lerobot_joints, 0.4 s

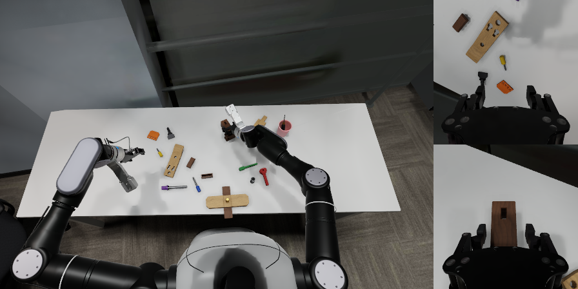R joints 77 14 -99 -50 97 25 -13, 679 -40 68, 64 30 -71, 42 -91 0, 51. L joints -131 72 127 -96 9 -45 -62, 461 365 244, 33 -15 -93, -33 91 -27, 53. Camera 59 29 1159, 43 0 -90, -5 -100 -2
{"right_j1.pos": 76.7, "right_j2.pos": 14.4, "right_j3.pos": -98.8, "right_j4.pos": -50.3, "right_j5.pos": 96.5, "right_j6.pos": 24.6, "right_j7.pos": -12.7, "right_grip.pos": 76, "left_j1.pos": -131.1, "left_j2.pos": 72.3, "left_j3.pos": 127.1, "left_j4.pos": -96.4, "left_j5.pos": 8.9, "left_j6.pos": -44.6, "left_j7.pos": -61.5, "left_grip.pos": 80}

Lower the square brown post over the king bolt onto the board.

{"right_j1.pos": 75.7, "right_j2.pos": 12.1, "right_j3.pos": -99.4, "right_j4.pos": -46.1, "right_j5.pos": 95.6, "right_j6.pos": 23.9, "right_j7.pos": -10.4, "right_grip.pos": 78, "left_j1.pos": -131.1, "left_j2.pos": 72.3, "left_j3.pos": 127.1, "left_j4.pos": -96.4, "left_j5.pos": 8.9, "left_j6.pos": -44.6, "left_j7.pos": -61.5, "left_grip.pos": 81}
